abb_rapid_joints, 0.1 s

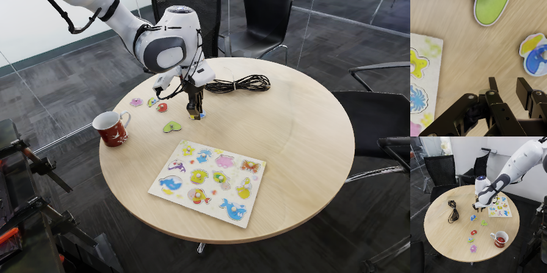R joints 7 66 -7 -83 13 150 45, 683 16 61, 2 2 -100, 79 61 3, 30. Camera 341 -493 589, 39 56 -73, 75 -65 -9
MoveAbsJ [7.2,66.1,-6.7,-83.4,12.8,150.5,44.5], vmax, fine, tool0;
g_MoveTo 30.2;

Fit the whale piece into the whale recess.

MoveAbsJ [9.3,76.2,-5.0,-65.0,5.6,141.5,34.2], vmax, fine, tool0;
g_MoveTo 30.1;
